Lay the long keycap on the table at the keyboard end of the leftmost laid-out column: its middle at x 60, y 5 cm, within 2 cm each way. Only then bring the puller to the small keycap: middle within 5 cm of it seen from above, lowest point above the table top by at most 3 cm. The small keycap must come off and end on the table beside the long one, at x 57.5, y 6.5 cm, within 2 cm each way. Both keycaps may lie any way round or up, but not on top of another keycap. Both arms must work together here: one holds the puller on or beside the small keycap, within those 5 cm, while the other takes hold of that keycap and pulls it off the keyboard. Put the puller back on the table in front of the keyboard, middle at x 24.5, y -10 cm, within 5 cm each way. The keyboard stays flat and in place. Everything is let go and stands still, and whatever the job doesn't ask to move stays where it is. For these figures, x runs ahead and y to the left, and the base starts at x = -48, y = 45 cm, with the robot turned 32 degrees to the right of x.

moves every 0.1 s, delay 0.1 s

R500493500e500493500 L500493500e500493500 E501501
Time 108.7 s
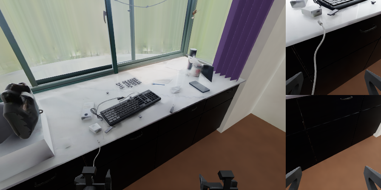C536 R572658327499538592600500501089e569644168 L450655329498535594600502501089e457645170 E500536

R498486499e501486499 L499487500e499486499
R498480499e501480499 L499481500e499480499
R498479499e500478499 L499479500e499478499
R499478499e500477499 L499479500e499477499
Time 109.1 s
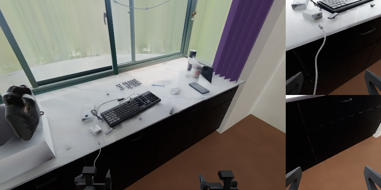C536 R574660328499538592600500501089e571647169 L452657330498535593600502501089e459647170 E500536

R500478500e500477500 L499479499e499477499
R500478500e500478500 L499478499e499477499
R499478500e500478500 L499478499e499478500
R499478499e500477499 L499479500e499478500
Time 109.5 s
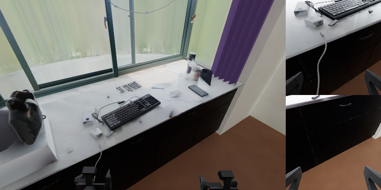C535 R575661324500538592600500500089e570647165 L453657327499535594600502501089e458648168 E500536

R499478500e501477500 L499479500e500477500
R499478500e500477500 L499478500e500477500
R500477500e500478500 L499478500e499477500
R500477499e500478499 L499478499e499478499
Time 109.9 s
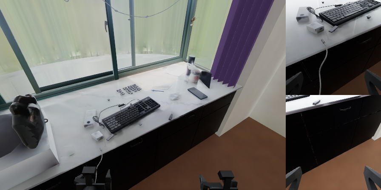C536 R574662325499538592600500501089e571648166 L452658327498535593600502502089e460649167 E500536

R499478500e500478500 L500479499e499478499
R499478500e500477500 L500479500e499477499
R499477500e500477500 L499478500e499477500
R499477499e501477499 L499478500e500477500
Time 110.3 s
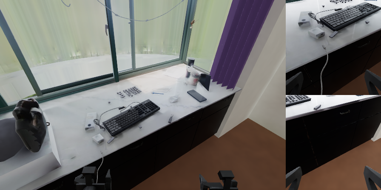C536 R577662323499538592600500501089e573648164 L455659325498535594600502501089e462649165 E500536

R500478499e500478499 L499479499e500478499
R500478500e500478500 L499479499e499478499
R500478500e500478500 L499479500e499477499
R500478500e500477500 L499478500e499477500
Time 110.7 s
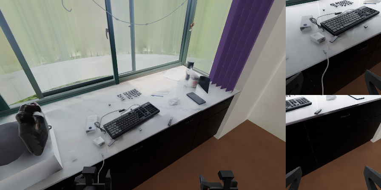C535 R573659324499538592600500501089e569645165 L451656327498535594600502501089e458646167 E500536

R499478500e500477500 L500478500e500477500
R499478500e500478500 L500478499e499477499
R500477500e500478500 L499479499e499478499
R500478500e500478500 L499479500e499478500
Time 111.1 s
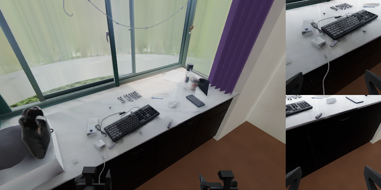C536 R573661324498538592600500502089e571647165 L451658325497535593600502502089e460648166 E500536

R499478499e501477500 L499479500e500478500
R499478499e501477499 L499478500e500477500
R500478500e500477500 L499478499e499477499
R500478500e500478500 L499478499e499477499
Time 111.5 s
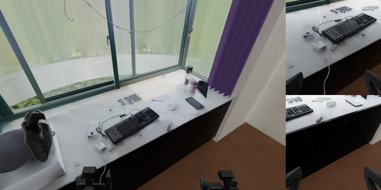C535 R574659325500538592600500500089e568645167 L452655329499535594600502500089e457646169 E500536

R500478500e500478500 L500479500e499478500
R500485500e500485500 L500486500e499485500
R499492500e500491500 L499493500e499491500
R499497500e500496500 L499498500e500496499
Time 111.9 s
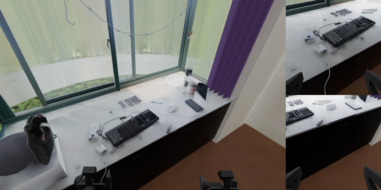C535 R574660325500538592600500500089e569646166 L452656328499535594600502501089e458647168 E500536

Re500498500 Le500498499
Re500498500 Le499498499
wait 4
B505498501
B509496504
B514494505
B517493506
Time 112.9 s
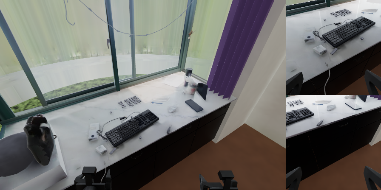C535 R574660326499538592600500501089e570646167 L452657328498535594600502501089e459647169 E500536

B518492507
B518491507
B518491508
B518491507
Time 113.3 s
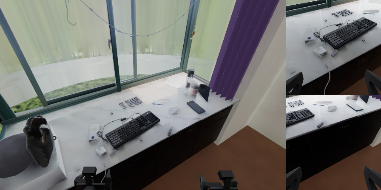C536 R578662329499538592600500501089e573648170 L456659332498535594600502501089e462649172 E500536

B518491507
B518491507
B518491507
B518492508
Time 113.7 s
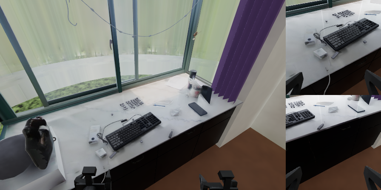C536 R574662328499538592600500501089e571648169 L452659330498535594600502502089e459649170 E500536

B518492508
B518492508
B518491507
B518491507
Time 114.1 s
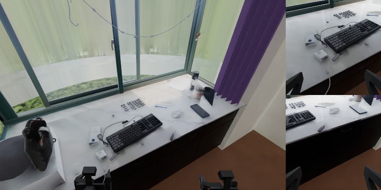C535 R575663328499538592600500501089e571649170 L453659331498535594600502501089e460650171 E500536

B518491507
B518491507
B518491507
B518491507
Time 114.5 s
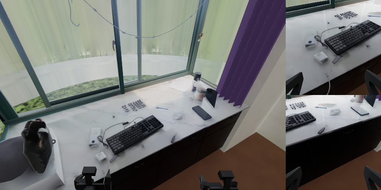C536 R571662327499538592600500501089e567649168 L449659330498535594600502501089e455649170 E500536

B518491507
B518491507
B518492508
B518492508
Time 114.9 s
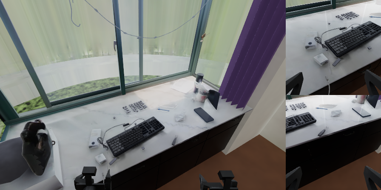C536 R574661326500538592600500500089e568647167 L452657329499535594600502500089e457648170 E500536

B518492508
B517491507
B517491507
B517491507
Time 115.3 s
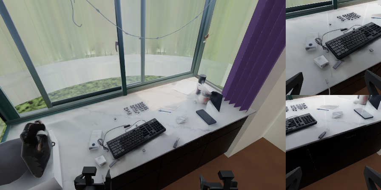C535 R575661326499538592600500501089e572647167 L453657328498535594600502501089e460648169 E500536

B518491507
B518491507
B518491507
B518491507
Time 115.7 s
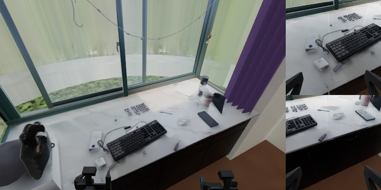C535 R576660327500538592600500500089e570646168 L454657330499535594600502500089e459647170 E500536

B518491507
B518491508
B518491508
B518492507
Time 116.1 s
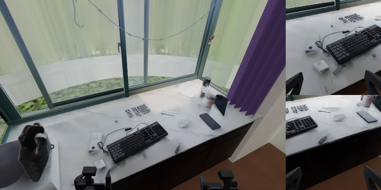C536 R575662327499538592600500501089e570648168 L453659329498535594600502501089e459649170 E500536

B518492507
B518492507
B518491507
B518491507
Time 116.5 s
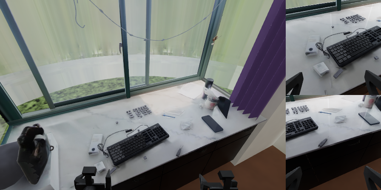C535 R574663324500538592600500500089e569649165 L452659327499535594600502501089e457650167 E500536

B517491507
B517491507
B517491508
B518491508
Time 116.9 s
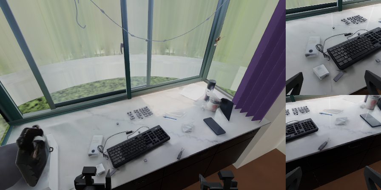C536 R575662327500538592600500500089e570649168 L453659330499535594600502501089e458649170 E500536

B518491507
B518491507
B518491507
B518491507
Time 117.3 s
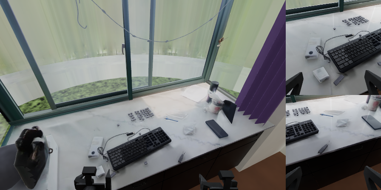C536 R574662326499538592600500501089e570649167 L452659329498535594600502501089e459649169 E500536

B518491507
B518491507
B518492508
B517492507
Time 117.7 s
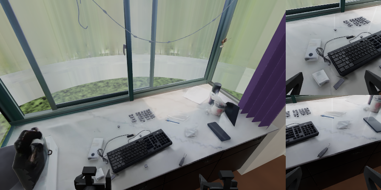C535 R575662326499538592600500501089e571648167 L453658329499535594600502501089e459649169 E500536

B517492507
B517491507
B518491508
B518491508
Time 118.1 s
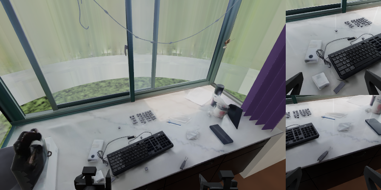C535 R575660326500538592600500500089e570646167 L453656329499535594600502500089e458647169 E500536

B518491507
B518491507
B518491507
B517491507
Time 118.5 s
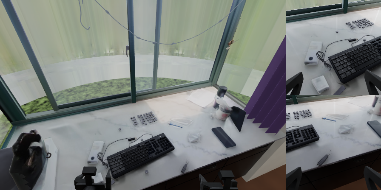C536 R576664324500538592600500500089e570650165 L454661327499535594600502500089e459651168 E500536

B517491507
B517491507
B518491507
B518491508
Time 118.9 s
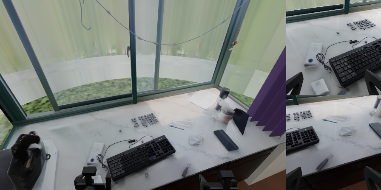C535 R576660329499538592600500501089e572646170 L454656331498535594600502501089e461647172 E500536

B518491508
B518491508
B518492507
B518492507
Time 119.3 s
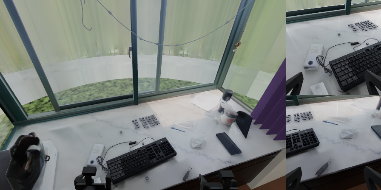C535 R575659327499538592600500501089e571645168 L453655329498535594600502501089e460646170 E500536

B517492507
B517491507
B517491507
B517491507
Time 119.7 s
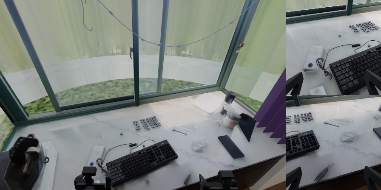C535 R571659325499538592600500501089e568645167 L449655327498535594600502501089e456646168 E500536

B518491507
B518491508
B518491508
B518491508
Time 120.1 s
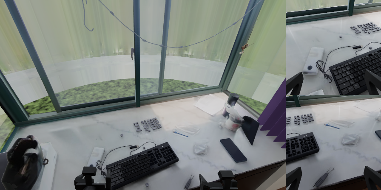C535 R578662326499538592600500501089e573649167 L456659329499535594600502501089e462649170 E500536

B518491507
B517491507
B517491507
B517491507
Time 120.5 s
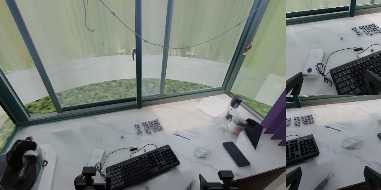C535 R574658328499538592600500501089e571645169 L452655330498535594600502501089e459645170 E500536

B517491507
B518491507
B518491507
B518491507
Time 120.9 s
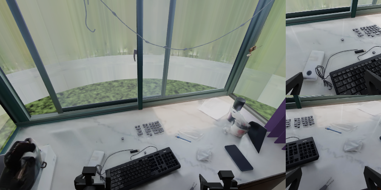C536 R576661326499538592600500501089e572648167 L454658328498535594600502501089e461648169 E500536

B518491508
B517491508
B517492507
B517492507
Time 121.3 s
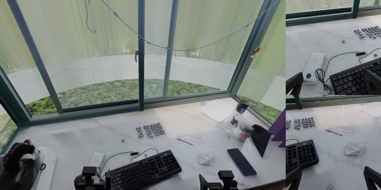C536 R572662324500538592600500500089e565649165 L450659328499535594600502500089e454649169 E500536

B517492507
B518491507
B518491507
B518491507
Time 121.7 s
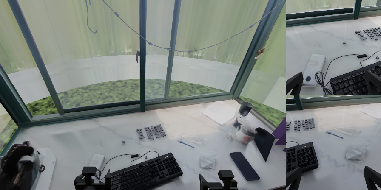C535 R575661326499538592600500501089e571648167 L453658328498535594600502501089e460648168 E500536

B518491507
B517491508
B517491508
B517491508
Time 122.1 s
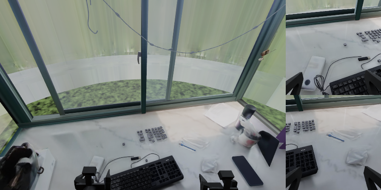C535 R574661327499538592600500500089e570648168 L452658330499535594600502501089e458648170 E500536

B517491507
B518491507
B518491507
B518491507
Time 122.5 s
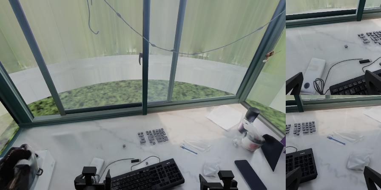C536 R577664323500538592600500500089e572650165 L455660327499535594600502500089e460651167 E500536

B517491507
B517491507
B517491507
B517491507
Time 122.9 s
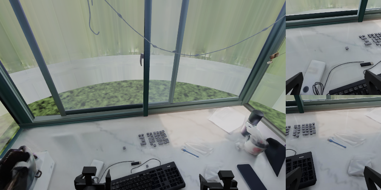C536 R577662325499538592600500501089e574649166 L456659327498535594600502501089e462650168 E500536

B517491508
B518491508
B518491507
B518491507
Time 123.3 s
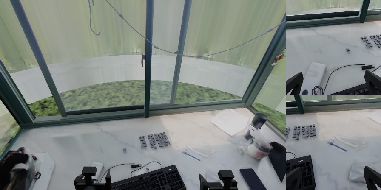C535 R571662328499538592600500501089e566648169 L449658331498535594600502501089e455649171 E500536

B517492507
B517492507
B517492507
B517492508
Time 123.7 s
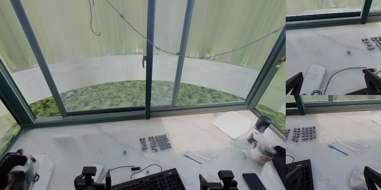C535 R574664329499538592600500501089e570650170 L453660331498535594600502501089e459651172 E500536

B518492508
B518492507
B518492507
B518492507
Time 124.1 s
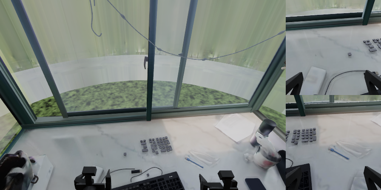C535 R574660326499538592600500501089e571647167 L453657328498535594600502501089e459648169 E500536

B513494505
B509496503
hold
hold
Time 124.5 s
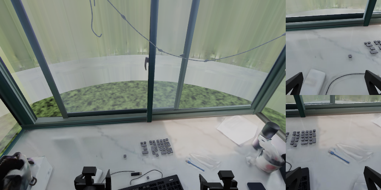C536 R574661327499538592600500501089e569647168 L452657330499535594600502501089e458648171 E500536

hold
hold
hold
E501623
E501623
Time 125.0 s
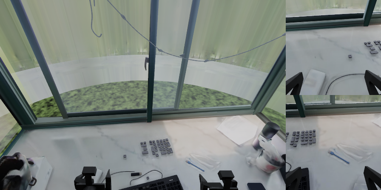C536 R571662325500538592600500500089e566649166 L449659328499535594600502500089e454649169 E500542

E501577
E500517
hold
hold
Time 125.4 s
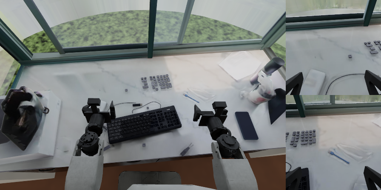C560 R574654324500538592600500500089e570641166 L452651328499535594600502500089e456641168 E500561

R502503501499493500492 L500506492496505500494
R503507502498486500492 L500513485492511500494
R509509503497484498487 L497519479490514501488
R512508504497484497491 L496521477489515503491
R506507504498483498487 L499521476488517503487
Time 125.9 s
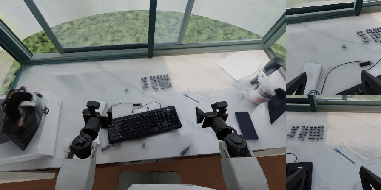C560 R574657324483541589598501518075e581640167 L452657322513545589599501485076e446639166 E500561

R507508504498484498492 L498521477488517503492
R508508504498484498488 L495521477489516504488
R509507505498484498492 L496522477489516505492
R509507506498483497487 L497522476489516506487
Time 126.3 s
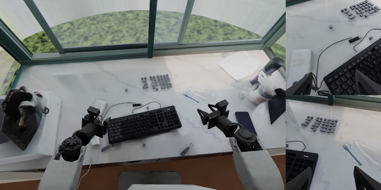C560 R575662325462545581591502542058e599638172 L452665313531558575592501462059e427634164 E500561

R509507506498483497491 L497521476489516506492
R509507506499484497487 L498522476489517506488
R508507505499484497492 L497522476490517507492
R507508504499483498488 L495522477491516508492
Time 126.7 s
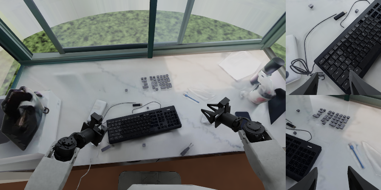C560 R578666326444549567577501564039e617634182 L452675303542572555579500439040e407625167 E500561

R508507505499484498492 L496521477491516509500
R510506507499484497493 L497521477491517509500
R508505507499484497500 L496520478492517509500
R509505507499484497500 L494518482493516510500
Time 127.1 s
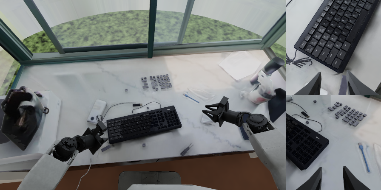C560 R579670326432551552561501579029e626630190 L452684293544582537565499424036e394618172 E500561

R510505507500484496500 L494516485494516510500
R508502507501491497500 L496508493497510506500
R507501507501492498500 L495506497499506504500
R504503503500490499500 L498509495499505503500
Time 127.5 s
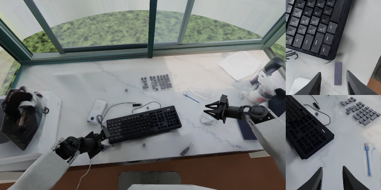C560 R581672328425554538545500589028e634627200 L451691287540589523550500414036e384613180 E500561

R504507502499490498500 L500511492498505503500
R506500506501495498500 L499505496499503502500
R506498506501496498500 L499503501
R503500502500494499500 L500505501
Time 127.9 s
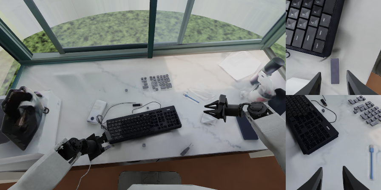C560 R582674328422556529535500594028e635626206 L450695285538591519546500411036e383612182 E500561

R503502502500494499500 L500506501
R503501504501495499500 L501506499
R503500503501495499500 L502506500
R503501502500495499500 L501507500
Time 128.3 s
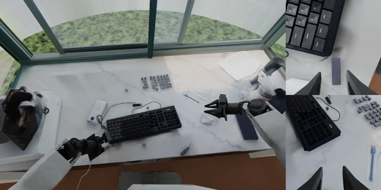C560 R583675328421556523528500596028e636625209 L450697284538591519546499411036e383613182 E500561

R503500502500497499500 L501503501
R502499503
R501498502 L501499501
hold
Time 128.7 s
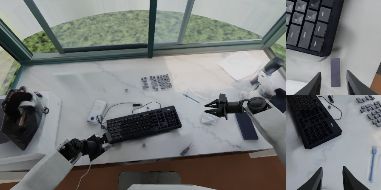C560 R583676329420557520525500597028e637625211 L450699284538591519546499411036e384613182 E500561

L502498501
L501498500
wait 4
L501504498500499500500
L501508497
L502509497500498500500
L501506498
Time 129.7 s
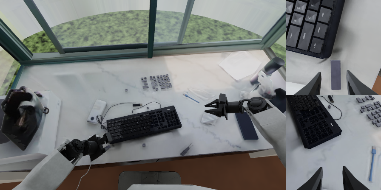C560 R583676329420557520524500597028e637625212 L450700284538590520547500412036e385614181 E500561

L500504499
L500505499
L500507499
L501508499
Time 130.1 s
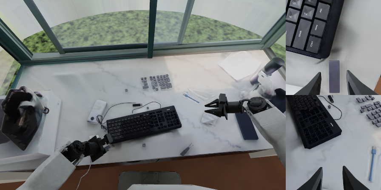C560 R583676329420557520524500597028e637625212 L451703283537591520547499412036e386615181 E500561

L500504500
L499500502500500500464
L499499502500500500464
L500499501500500500480
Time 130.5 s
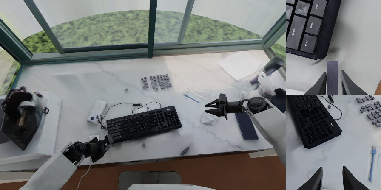C560 R583676329420557520524500597028e637625212 L451705283538591520547499412015e387616181 E500561

L500499500500500500486
L500499500500500500486
L500499500500500500486
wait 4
R500499499500498500500 L500490499
R500499499500495499500 L500480500
R501498501500495499500 L503470507
